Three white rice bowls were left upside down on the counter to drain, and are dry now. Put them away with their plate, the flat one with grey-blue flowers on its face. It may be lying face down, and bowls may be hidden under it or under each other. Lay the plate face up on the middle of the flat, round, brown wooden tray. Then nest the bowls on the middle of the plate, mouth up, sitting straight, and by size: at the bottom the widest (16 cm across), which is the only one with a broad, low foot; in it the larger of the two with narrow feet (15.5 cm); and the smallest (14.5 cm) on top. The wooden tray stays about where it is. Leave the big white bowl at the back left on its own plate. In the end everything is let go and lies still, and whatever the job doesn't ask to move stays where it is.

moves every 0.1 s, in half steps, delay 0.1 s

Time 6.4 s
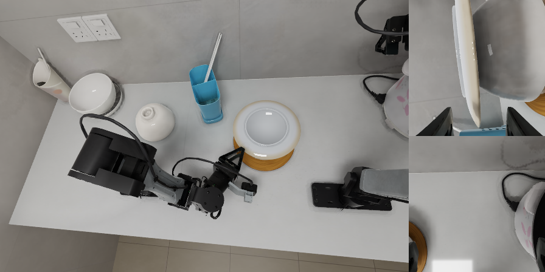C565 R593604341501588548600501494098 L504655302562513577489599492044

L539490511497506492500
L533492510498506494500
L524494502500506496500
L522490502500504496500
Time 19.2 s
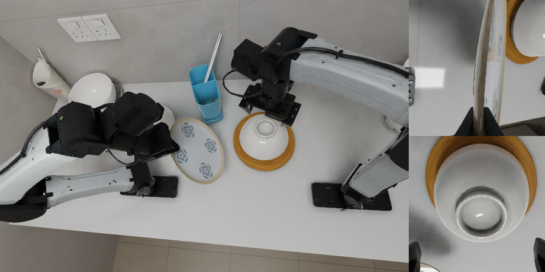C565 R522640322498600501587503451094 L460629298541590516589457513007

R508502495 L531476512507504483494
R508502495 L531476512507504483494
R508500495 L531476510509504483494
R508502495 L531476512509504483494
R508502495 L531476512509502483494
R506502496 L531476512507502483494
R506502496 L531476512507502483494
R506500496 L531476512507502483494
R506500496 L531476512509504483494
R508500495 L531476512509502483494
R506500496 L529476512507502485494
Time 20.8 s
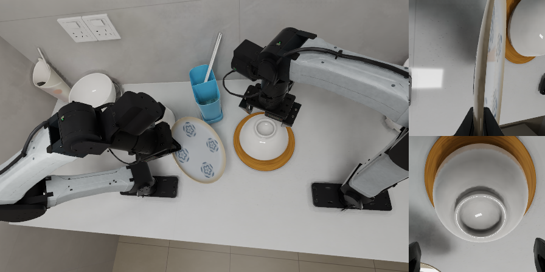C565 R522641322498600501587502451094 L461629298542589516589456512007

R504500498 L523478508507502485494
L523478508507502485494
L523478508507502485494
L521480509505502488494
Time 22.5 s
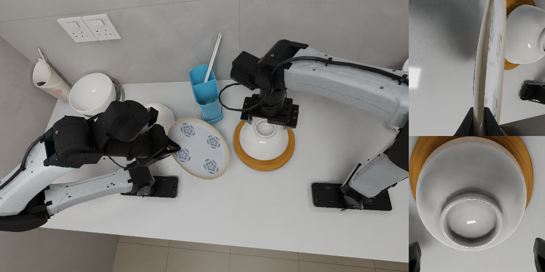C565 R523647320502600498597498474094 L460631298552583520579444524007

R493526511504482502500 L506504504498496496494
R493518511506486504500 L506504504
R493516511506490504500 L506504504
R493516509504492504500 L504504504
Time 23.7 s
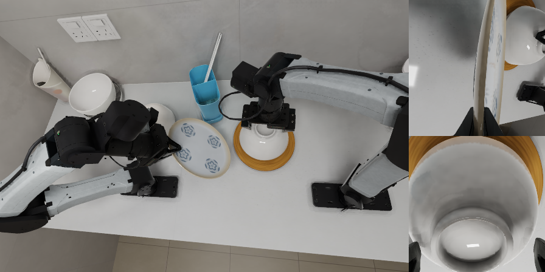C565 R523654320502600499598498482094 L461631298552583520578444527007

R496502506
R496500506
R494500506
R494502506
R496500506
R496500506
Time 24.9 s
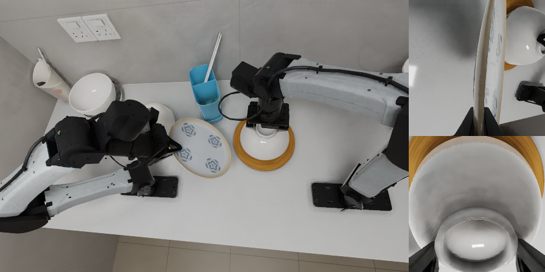C565 R523654320502600499598498482065 L461631299553582520578443527007

R498500506502496502460
R498500506502498502460
R498500506
R496500506
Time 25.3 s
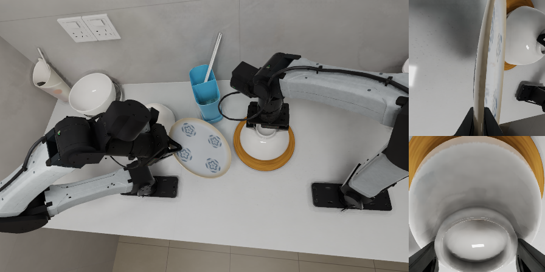C565 R523654320502600499598498483065 L461631299553582520578443527007

R498500506
R498500506
R498500506
R498500506
R498500506
R496500504
R496500504
R496500504
R498500504
R496500504
R496500504
R496488504
R496474504
R494428506504498504490
R494384506506500506490
R505354510509500509490
R525350506507502508490
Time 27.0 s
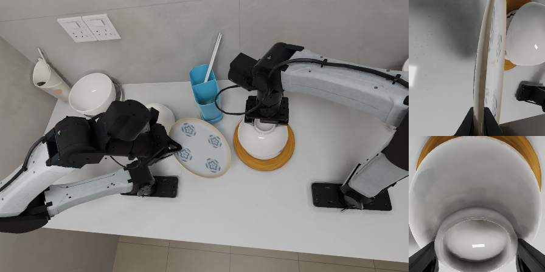C565 R521645322499600502599501484065 L461631299553582520578443527007

R562388504502502506490
R589420508502504506490
R601444511502502506490
R568458501503498508490
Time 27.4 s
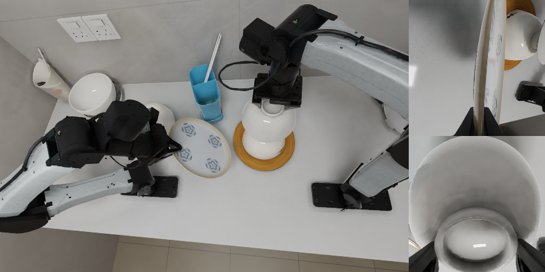C565 R528631327497600505598504480065 L461631299553582520578443527007

R560470500503496508490
R560482504503494508490
R575484509503496508490
R557480508505498508490
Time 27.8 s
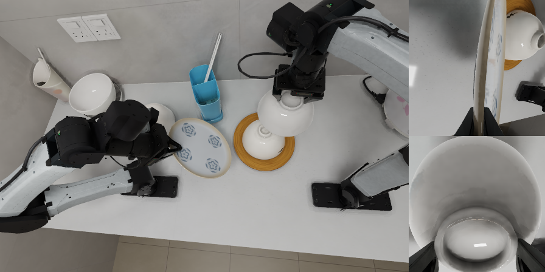C565 R540630329497600504598504479065 L461631299553582520578443527007

R551486508505496508490
R553496508504494506490
R567506513504496506490
R551498512506498506490
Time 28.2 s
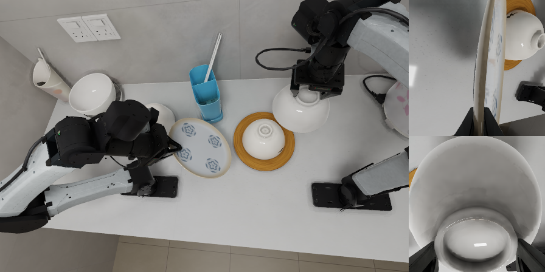C565 R551632332498600502597502477065 L461631299553582520578443527007

R545500515508496505490
R545506517508494505490
R559518518506496504490
R545508515508498503490
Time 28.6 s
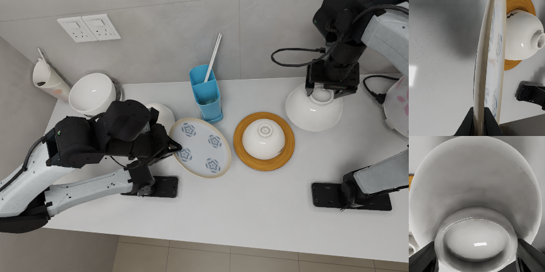C565 R561636334499600500597501476065 L461631299553582520578443527007

R541512515508496503490
R545518517508496501490
R551526516506498502490
R543520517506498502490
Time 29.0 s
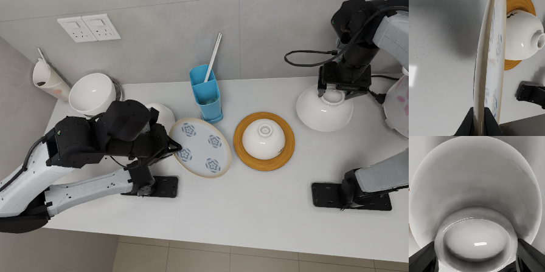C565 R570642336500600498597500475065 L461631299553582520578443527007

R525522516508496501490
R513526515506496502490
R507530512506496502490
R507524512506498502490
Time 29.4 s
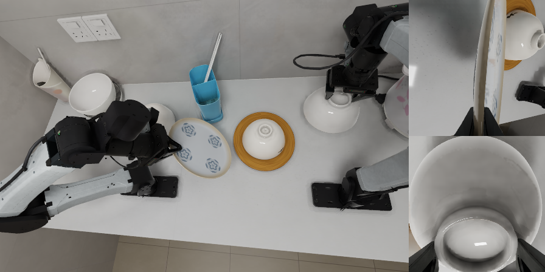C565 R576647336500600498597499475065 L461631298553582520578443527007

R507516514506500502490
R507510514506500502490
R505510514506500502490
R505510510
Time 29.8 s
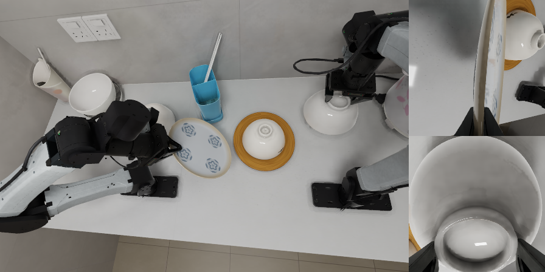C565 R577651337500600499597499476065 L461631298553582520578443527007

R505510508
R505508508
R503502508
R501498508
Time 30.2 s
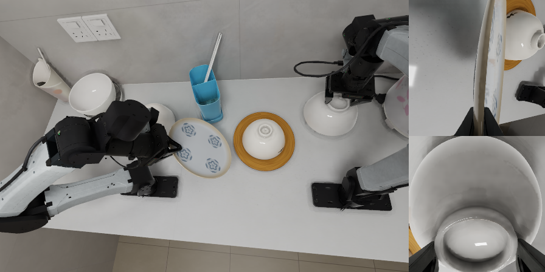C565 R578654337500600499597500476065 L461631298553582520578443527007

R499494508
R498494506
R498494504
R498494504
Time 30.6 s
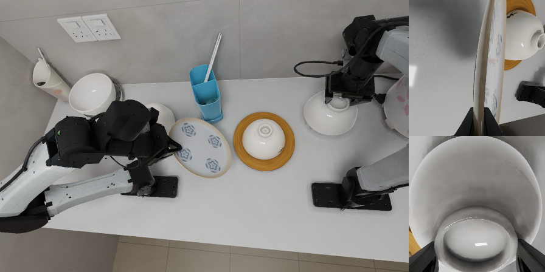C565 R578654338500600500597500476065 L461631298553582520578443527007

R498494504
R498494504
R498494504
R498494504
R498494504
R498494504
R498494502
R498506504
R498514504
R498520502
R498524498
R498522500
R498522502
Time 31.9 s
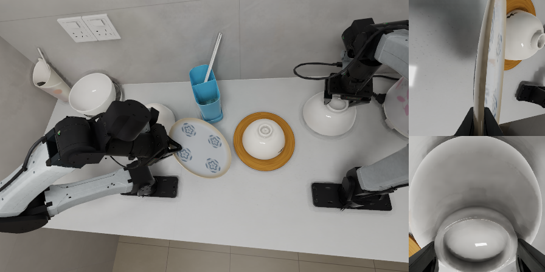C565 R578657338500600501597500476065 L461631298553582520578443527007

R498518502
R498518500
R498518498
R498518498
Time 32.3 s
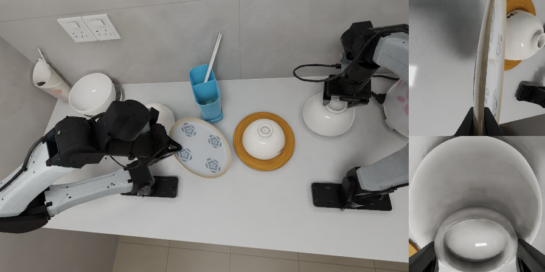C565 R578659338500600502597500476065 L461631298553582520578443527007

R498516498
R498512498
R498510498
R498508498
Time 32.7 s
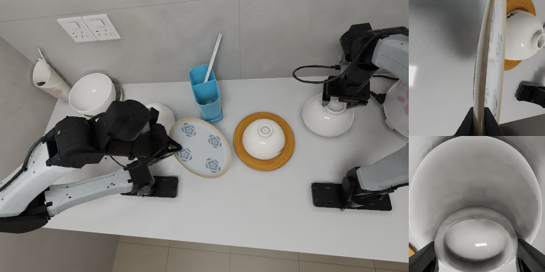C565 R578660339500600502597500476065 L461631298553582520578443527007

R498508496
R498508496
R498508496
R498508496
R498508494
R498506494
R498502496
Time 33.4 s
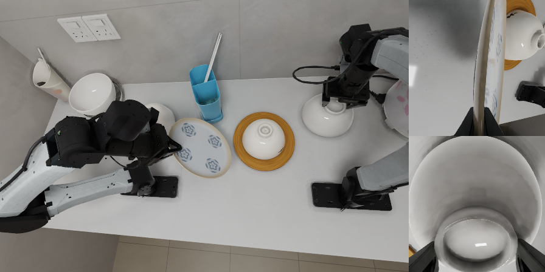C565 R578661339500600501597500476065 L461631298553582520578443527007

hold
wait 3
R498502498498500500524
R500502498498500500524
R500502498498500500521
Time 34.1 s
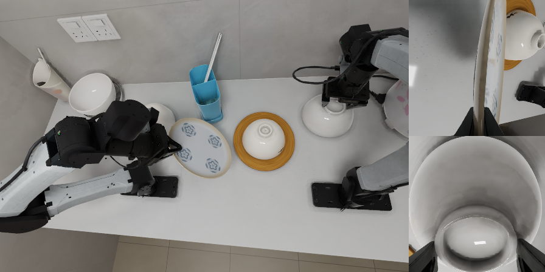C565 R578661338500600501597500476076 L461631298553582520578443527007

hold
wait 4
R500474498
R500446496
R465424488498498500500
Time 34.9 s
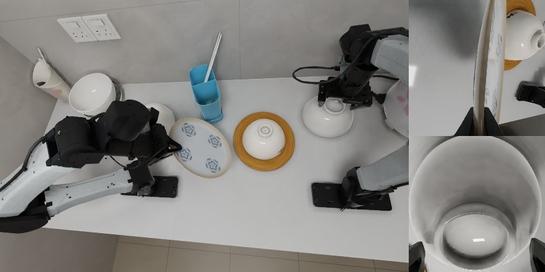C565 R578660338500600501597500476087 L461631298553582520578443527007

R432416479496494500500
R411430464496494500500
R409444458496496500500
R419454458496500498500
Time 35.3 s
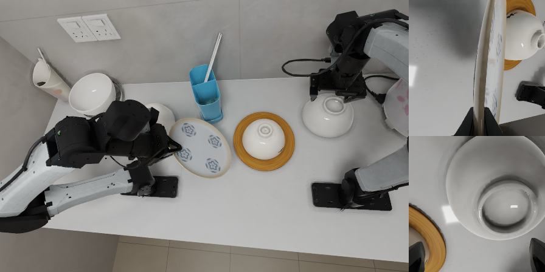C565 R568650338500600500598500482087 L461631298553582520578443527007

R448466472
R448468476500504500500
R442470474502504500500
R426468471502500500500
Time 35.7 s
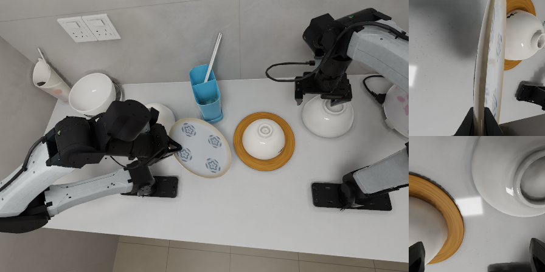C565 R557646333500600498599499484087 L461631298553582520578443527007

R442472478
R444474478502502500500
R440478474
R426476469500500498500
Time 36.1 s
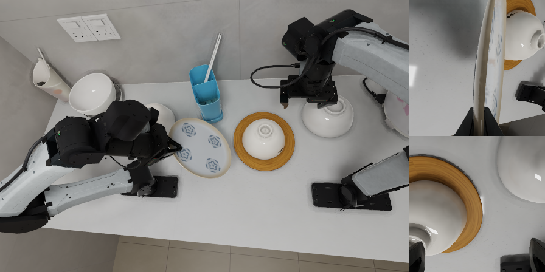C565 R546642330499600499599500488087 L461631298553582520578443527007

R444482476
R448486476500504498500
R446488474500504500500
R438486472502502500500
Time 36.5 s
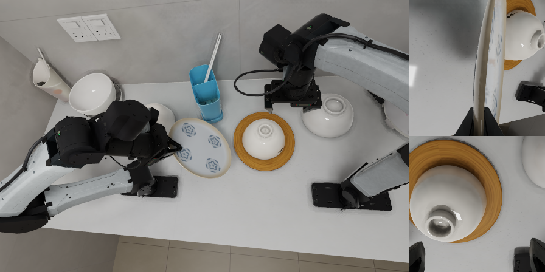C565 R535640326500600499600500491087 L461631298553582520578443527007

R444486474
R461500483502502500500
R475512488
R481520491
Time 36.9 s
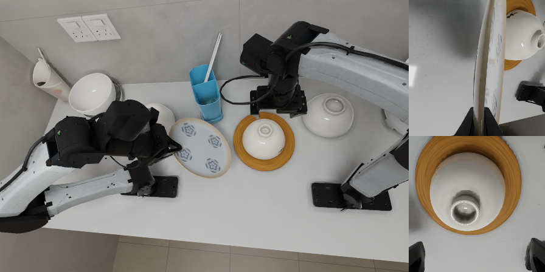C565 R527639322499600500600501493087 L461631298553582520578443527007

R484524495
R486526495
R486524497
R486522495
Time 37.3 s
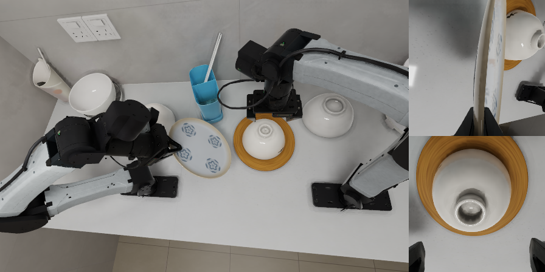C565 R525642321499600499600501492087 L461631298553582520578443527007

R488520495
R488520495
R492516499
R494512498
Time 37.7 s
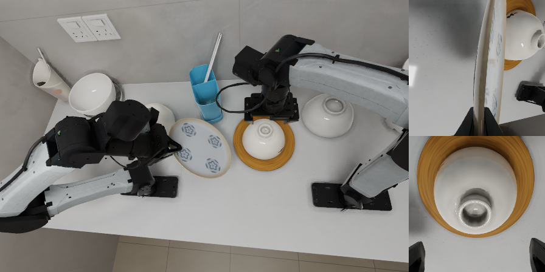C565 R523644321499600500600501492087 L461631298553582520578443527007

R496508498
R498506498
R498506498
R498506498
R500506498
R500506498
R498506496
R500506496
R500506498
R500506496
R500506496
R500528498502498498488
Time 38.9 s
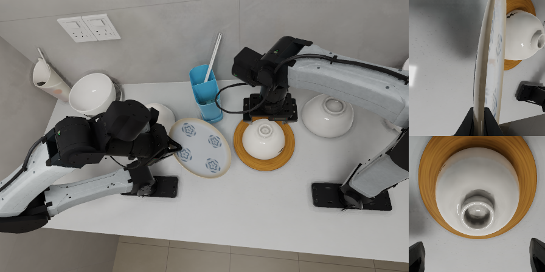C565 R523645321499600500600501492087 L461631298553582520578443527007

R500546498502498498488
R500550498502498498493
R496544502
R492536507506500502500
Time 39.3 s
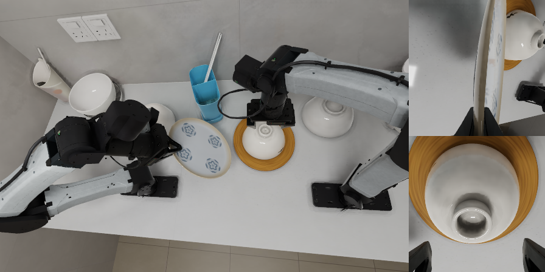C565 R524651320500600498600500492076 L461631298553582520578443527007

R492534507
R494530504
R494520504
R496518502
